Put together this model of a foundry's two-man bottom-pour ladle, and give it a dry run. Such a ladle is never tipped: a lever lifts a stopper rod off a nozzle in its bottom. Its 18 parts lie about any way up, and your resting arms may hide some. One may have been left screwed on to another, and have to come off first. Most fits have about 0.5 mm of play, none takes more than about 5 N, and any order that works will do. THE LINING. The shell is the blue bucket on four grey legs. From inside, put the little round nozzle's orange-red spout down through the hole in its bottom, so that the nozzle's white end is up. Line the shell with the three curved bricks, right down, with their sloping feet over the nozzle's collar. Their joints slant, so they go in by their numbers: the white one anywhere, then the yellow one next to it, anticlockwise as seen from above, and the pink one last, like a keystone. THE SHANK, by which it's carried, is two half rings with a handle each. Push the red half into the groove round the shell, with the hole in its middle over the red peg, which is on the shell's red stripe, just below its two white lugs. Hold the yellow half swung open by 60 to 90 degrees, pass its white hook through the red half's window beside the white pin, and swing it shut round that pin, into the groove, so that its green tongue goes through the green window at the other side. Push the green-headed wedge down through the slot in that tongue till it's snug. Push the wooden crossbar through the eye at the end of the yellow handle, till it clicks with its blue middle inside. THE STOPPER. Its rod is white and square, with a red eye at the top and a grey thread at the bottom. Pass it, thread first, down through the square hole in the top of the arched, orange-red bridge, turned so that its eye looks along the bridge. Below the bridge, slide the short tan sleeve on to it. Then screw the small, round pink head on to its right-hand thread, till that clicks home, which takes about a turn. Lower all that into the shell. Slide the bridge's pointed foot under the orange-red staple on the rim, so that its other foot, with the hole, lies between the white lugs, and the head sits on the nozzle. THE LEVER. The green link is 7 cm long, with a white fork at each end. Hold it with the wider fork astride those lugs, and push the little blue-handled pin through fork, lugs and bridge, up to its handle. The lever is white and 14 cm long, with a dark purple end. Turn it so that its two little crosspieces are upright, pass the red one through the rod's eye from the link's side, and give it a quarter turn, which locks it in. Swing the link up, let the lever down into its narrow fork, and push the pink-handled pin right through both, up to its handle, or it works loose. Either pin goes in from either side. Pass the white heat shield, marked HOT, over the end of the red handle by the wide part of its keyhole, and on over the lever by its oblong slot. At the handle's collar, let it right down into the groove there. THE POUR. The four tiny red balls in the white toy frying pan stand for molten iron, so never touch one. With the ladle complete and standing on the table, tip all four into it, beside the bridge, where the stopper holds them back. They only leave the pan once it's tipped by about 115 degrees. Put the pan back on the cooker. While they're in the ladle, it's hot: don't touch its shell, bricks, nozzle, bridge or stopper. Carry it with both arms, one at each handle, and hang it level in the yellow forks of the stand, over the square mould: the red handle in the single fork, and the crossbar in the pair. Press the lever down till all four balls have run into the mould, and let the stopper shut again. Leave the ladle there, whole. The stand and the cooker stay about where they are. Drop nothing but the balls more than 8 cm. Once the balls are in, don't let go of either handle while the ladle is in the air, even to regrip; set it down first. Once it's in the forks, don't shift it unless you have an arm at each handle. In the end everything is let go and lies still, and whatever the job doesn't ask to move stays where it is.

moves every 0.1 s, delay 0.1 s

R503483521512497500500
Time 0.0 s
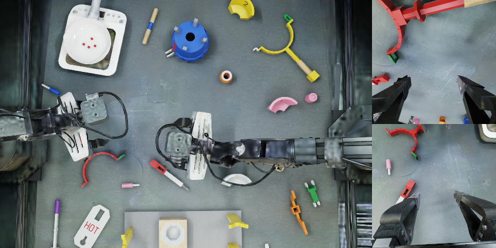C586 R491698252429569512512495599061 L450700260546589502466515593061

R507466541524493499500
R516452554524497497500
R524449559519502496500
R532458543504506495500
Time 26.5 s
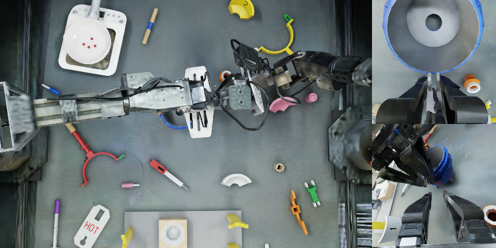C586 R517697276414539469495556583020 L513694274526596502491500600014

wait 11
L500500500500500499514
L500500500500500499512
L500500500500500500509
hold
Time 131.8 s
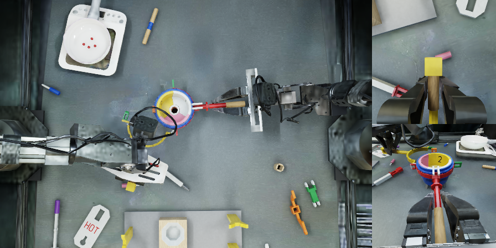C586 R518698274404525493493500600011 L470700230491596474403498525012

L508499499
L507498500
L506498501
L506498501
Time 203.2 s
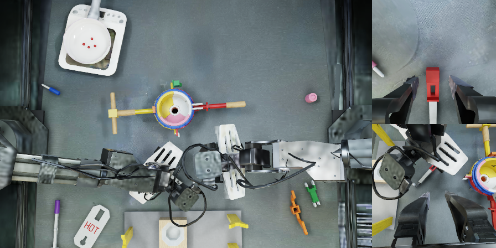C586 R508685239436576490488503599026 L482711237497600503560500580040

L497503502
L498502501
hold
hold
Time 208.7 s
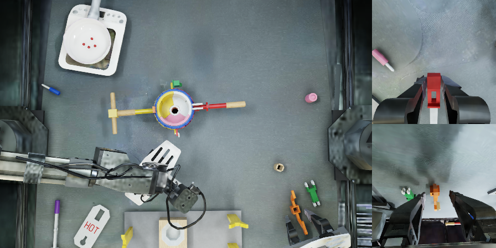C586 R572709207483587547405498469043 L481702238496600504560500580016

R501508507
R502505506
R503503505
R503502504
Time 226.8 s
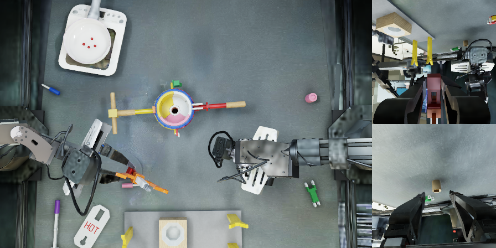C586 R559704237547587486530499595044 L474668235579550464541500591016

R514516496
R512513496
R510511497
R510510497
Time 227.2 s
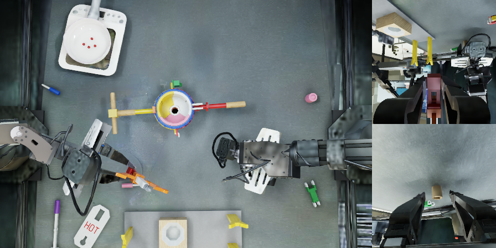C586 R562709236546587486531499595044 L474668235579550464541500591016

R508507498
R507504498
R506502499
R506501499
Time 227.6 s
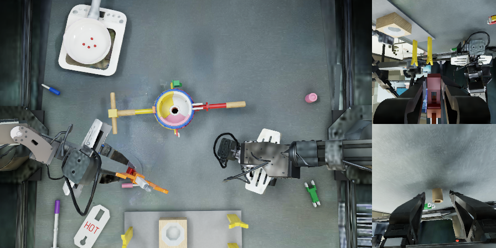C586 R562710236546588486531499595044 L474668235579550464541500591016

R506501499
R506501499
R505501499
R503501500
hold
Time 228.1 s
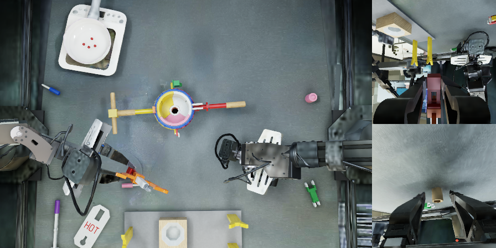C586 R564711236548587486530499595044 L474668235579550464541500591016

hold
hold
R500500500500500500466
R500500500500500500466
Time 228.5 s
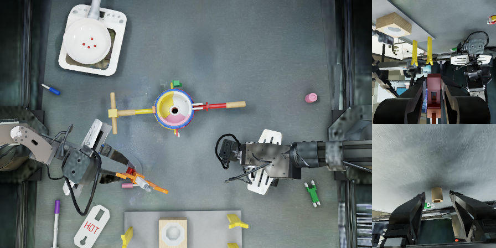C586 R564711236548587486529499596032 L474668235579550464541500591016

R500500500500500500478
R500500500500500500491
R500500500500500500491
R500500500500500500491
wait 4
R500485500 L517511508500501501490
R500469500 L534521517501501502490
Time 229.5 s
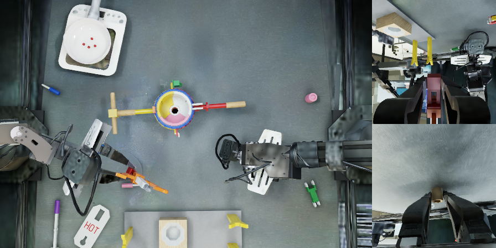C586 R564710236548587486529499596019 L475670236578551463543499590016

R508460503500491503490 L545527528
R515457506500482507490 L547527532
R513468512500470512490 L545527536497497498490
R509478518501463514490 L542527537497496497490
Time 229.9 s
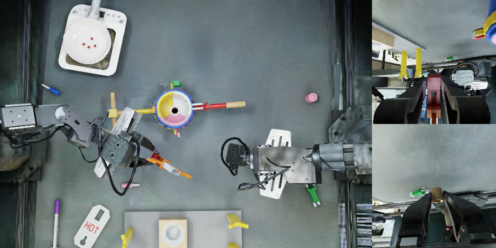C586 R568697238544589495510501600019 L489682245576553463544499590016

R500486522502460514490 L528515527498497497490
R492488523503459514490 L514502513498498497490
R486488522505458513490 L506494503
R482487521506458513490 L504492502
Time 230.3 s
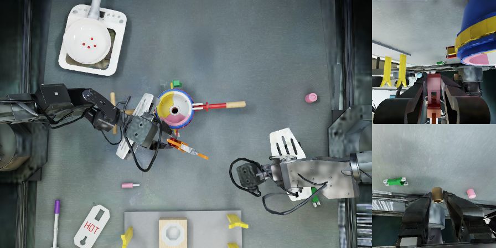C586 R567692245526595515459497591019 L495688251578552464542501591016

R478485518507458512490 L504492502
R475484518508458511490 L503492502
R471481515510458509490 L502494502
R469480513512458509490 L501495502
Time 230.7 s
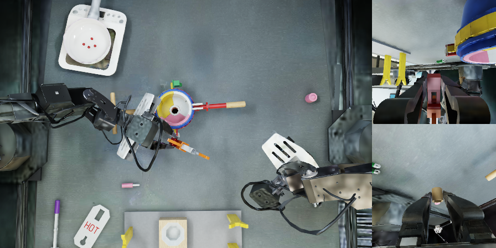C586 R560687251505595529423485562019 L495687252578551464542501591016

R467477510513459508490 L501496501
R466474508514459508490 L501497500
R465472505516460507490
R464470502518460507490
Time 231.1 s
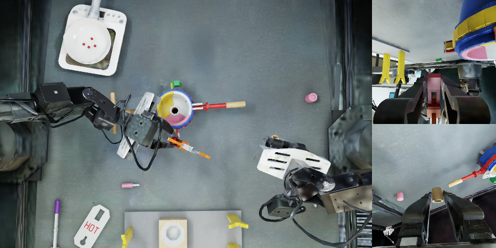C586 R547678254475588540405470505019 L496686252579550464542500591016

R463468498520460506490
R463465496521461506490
R462462492523463506490
R461460489524463507490
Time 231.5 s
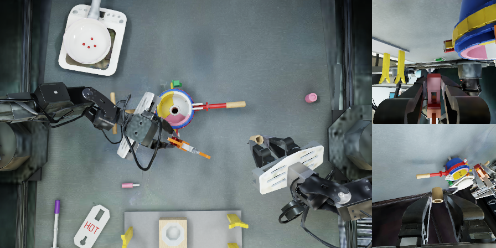C586 R537669253452577542414471457019 L496686252579550464542500591016

R459458484526464507490
R457455482527465508490
R452459481526471507490
R449465483524476507490
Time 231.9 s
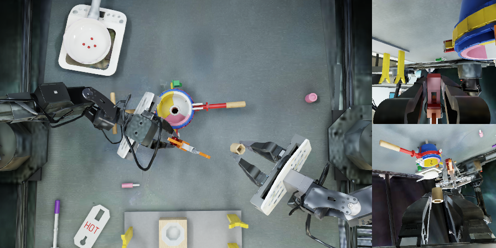C586 R524656248430561538444487418019 L496686252579550464542500591016

R457486491515486505490
R467503499507494504490
R480506505503499503490
R488499505
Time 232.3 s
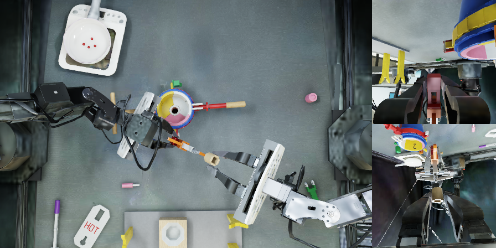C586 R512654244421551534460500408019 L496686252579550464541500591016

R494496503
R496496503
R496497503
R496497503
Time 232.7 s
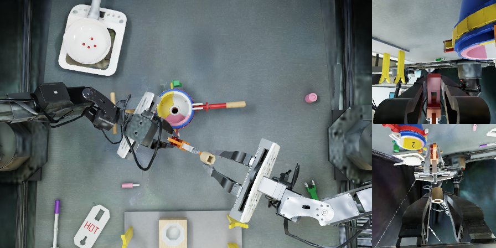C586 R511654244421550534460500408019 L496686252579550464541500591016

R497497502
R497496501
R498497500
R499498500
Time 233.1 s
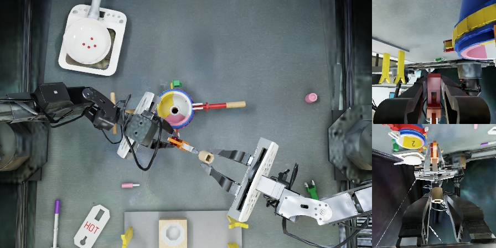C586 R510654244420550535460500408019 L496686252579550464541500591016

hold
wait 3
R499504501
R498508503
R497510504
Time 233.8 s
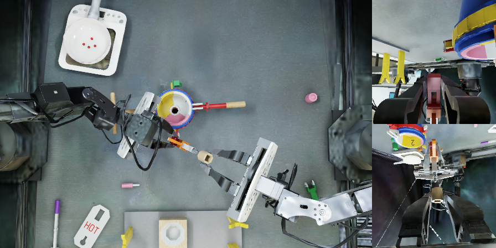C586 R509654244420549535460499409019 L496686252579550464541500591016

R498512504
R500510503
R502508502
R503507502
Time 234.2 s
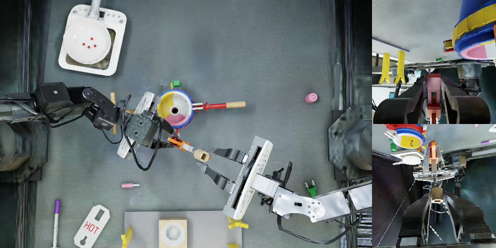C586 R508655245420549535460498409019 L496686252579550464541500591016

R503505501
R503506502
R503506501
R502504501
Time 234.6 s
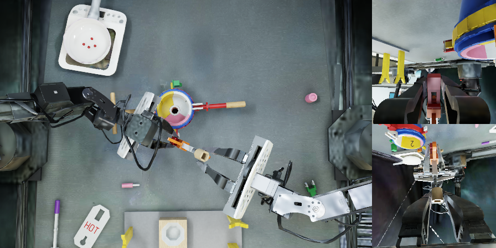C586 R508656245420549535460499409019 L496686252579550464541500591016

R501502501
hold
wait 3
R499503501500500499507
R498506501
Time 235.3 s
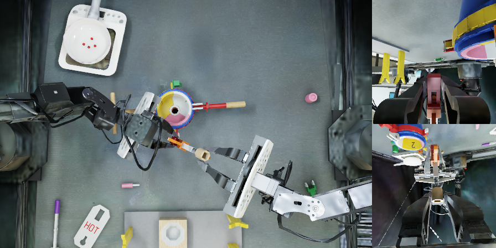C586 R508657246420550535459499409019 L496686252579550464541500591016

R497506501
R496506501
R496507501
R497506501
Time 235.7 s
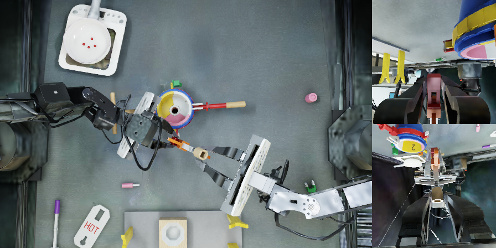C586 R507659246421550535459499409020 L496686252579550464541500591016

R497506501
R496507502
R496507501
R496506501
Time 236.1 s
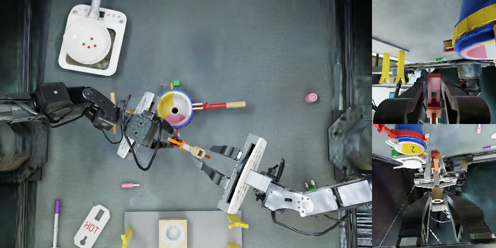C586 R506662247421550535459499409020 L496686252579550464541500591016

R497507501
R497507501
R497506501
R497508501
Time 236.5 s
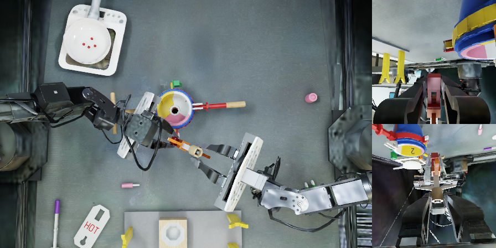C586 R505664247421550535459499409020 L496686252579550464541500591016

R497507501
R497507501
R497508501
R497507501
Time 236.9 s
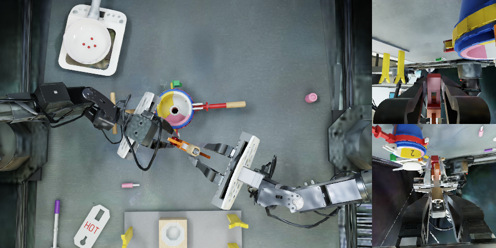C586 R504666248421550535459499409020 L496686252579550464541500591016

R497507502
R497507501
R497507502
R498505501
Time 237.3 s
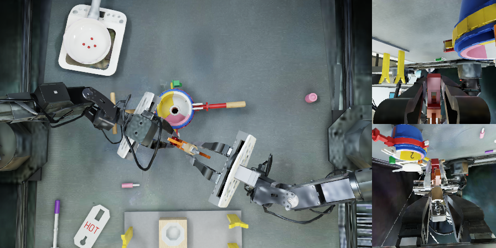C586 R503668248421550535459499409020 L496686252579550464542500591016

R499503500
hold
hold
hold
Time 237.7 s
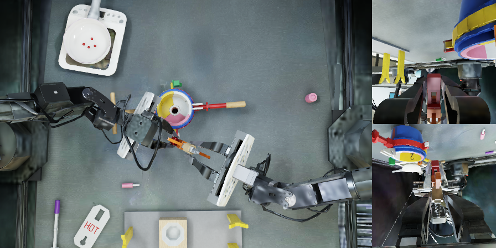C586 R502669248421550535460500409020 L496686252579550464542500591016

R501500500500501500514
R500500500500500500514
R500500499500500500510
hold
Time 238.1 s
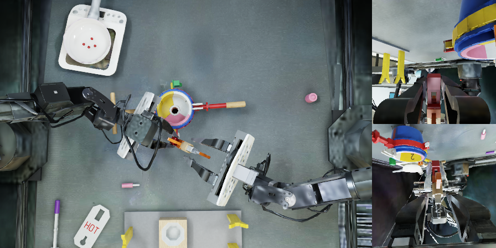C586 R502669248421550535459500409033 L496686252579550464542500591016

hold
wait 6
R510493494
R520486489
R528481485
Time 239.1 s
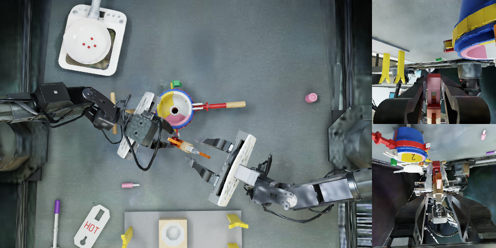C586 R505667247421550536458500409033 L496686252579550464542500591016

R531479485
R533480486499500500513
R534481488498501500513
R536496512489515499507
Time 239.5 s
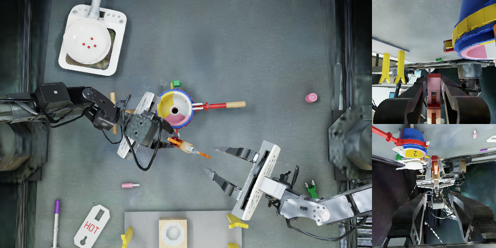C586 R516660242421550535458498409045 L496686252579550464542500591016

R538512536480527498500
R538524553475536499500
R537529557475540499500
R538531553475541500500
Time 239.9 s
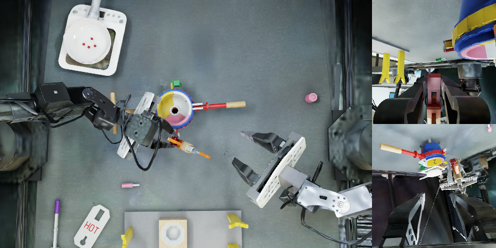C586 R528665257437562547429477434045 L496686252579550464542500591016

R539531547476540502500
R540530542477541503500
R541529537477541504500
R542528532478542505500
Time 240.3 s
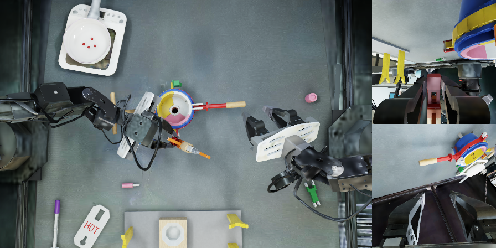C586 R540674271457573553410463478045 L496686252579550464542500591016

R542528528479543505500
R542526522480543506500
R541525518481543506500
R539524513482543507500
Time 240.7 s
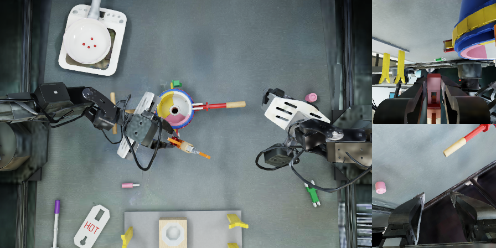C586 R556684282481585548419459541045 L496686252579550464542500591016

R538523510483544507500
R536521505484545507500
R534520502484545507500
R532518500485545507500
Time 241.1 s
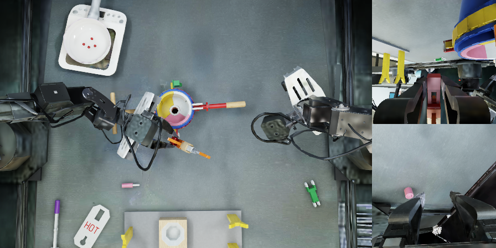C586 R569691285497593537456465583045 L496686252579550464542500591016

R530517498485545507500
R526516496486545508500
R524515494486545508500
R520513493487546507500
